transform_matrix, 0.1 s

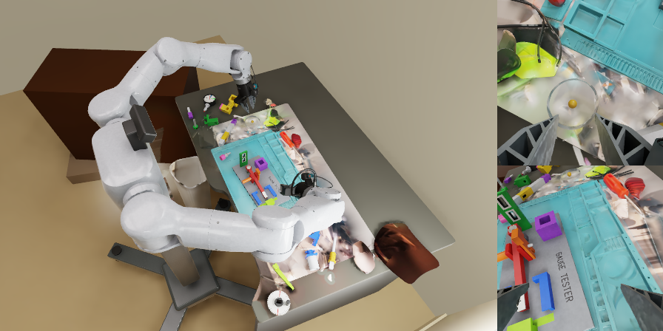R 496 -88 91, 2 76 -65, 94 -24 -25, 81. L 534 353 95, 13 -22 -97, -91 -41 -3, 33. Camera 68 -577 1118, 26 51 -82, 89 -45 0
right matrix: 0.342 0.939 0.024 0.496 0.603 -0.239 0.761 -0.088 0.721 -0.246 -0.648 0.091; gripper: 0.081
left matrix: 0.391 -0.911 0.130 0.534 -0.885 -0.411 -0.220 0.353 0.254 -0.029 -0.967 0.095; gripper: 0.033

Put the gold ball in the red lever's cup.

right matrix: 0.343 0.939 0.024 0.496 0.603 -0.240 0.761 -0.088 0.720 -0.246 -0.649 0.090; gripper: 0.083
left matrix: 0.418 -0.900 0.121 0.535 -0.871 -0.435 -0.228 0.359 0.258 -0.010 -0.966 0.081
